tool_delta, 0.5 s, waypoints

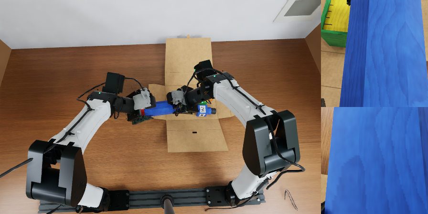R 52 692 278, -70 71 -7, -14 -4 99, 53. L -51 688 265, 70 70 14, 15 4 -99, 77. Camera 797, -1 93 37, 100 1 0

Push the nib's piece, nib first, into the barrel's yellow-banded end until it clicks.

R500500500500500500460 L499502502500500500458
